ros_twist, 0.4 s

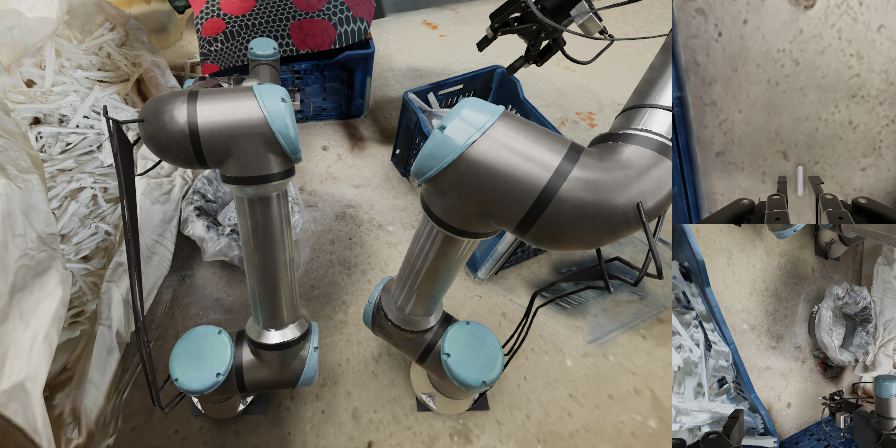R 490 -302 457, 0 58 -82, 0 82 58, 88. L 696 189 32, 0 7 -100, -100 -1 0, 21. Camera -172 16 934, 53 -2 -85, -2 -100 1

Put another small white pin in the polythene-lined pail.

right_twist: {linear: {x: 0.000, y: 0.000, z: 0.000}, angular: {x: 0.00, y: 0.00, z: 0.00}}
right_gripper: {position: 0.087}
left_twist: {linear: {x: -0.009, y: 0.006, z: -0.029}, angular: {x: -0.12, y: -0.01, z: 0.02}}
left_gripper: {position: 0.021}
